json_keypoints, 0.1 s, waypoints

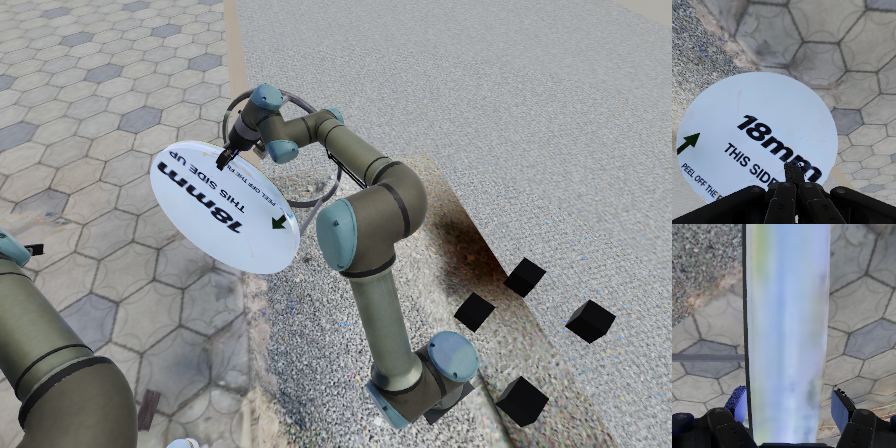R 827 -44 612, 43 42 -80, -59 80 11, 71. L 644 440 716, 46 -55 -70, 77 64 0, 1. Camera -69 118 1321, 53 -34 -77, -54 -84 0
{"right": {"points": [775.1, -94.3, 707.5, 853.4, -80.7, 606.7, 799.8, -7.4, 616.3]}, "left": {"points": [588.6, 505.2, 800.2, 651.6, 446.3, 716.2, 635.7, 432.9, 716.2]}}

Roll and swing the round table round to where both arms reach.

{"right": {"points": [788.8, -84.6, 708.8, 867.6, -69.9, 608.7, 813.6, 2.3, 617.8]}, "left": {"points": [589.7, 506.2, 800.0, 651.8, 446.1, 716.1, 636.0, 433.2, 716.2]}}
